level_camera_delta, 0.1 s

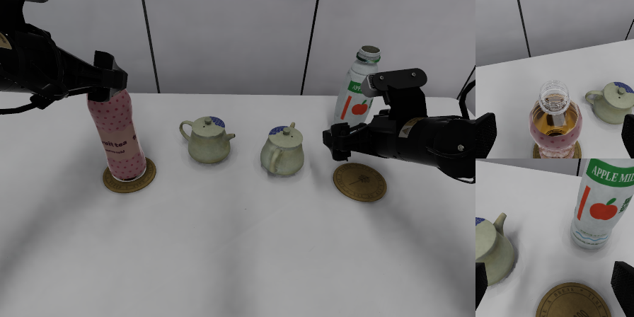R 205 330 422, -20 56 81, 97 0 24, 98. L -201 214 392, 21 55 81, 97 1 -25, 98. Camera 442, 1 68 73, 100 -2 0

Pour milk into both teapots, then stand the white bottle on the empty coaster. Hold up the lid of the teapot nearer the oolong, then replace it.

R517490500512505503501 L511465509496502501501
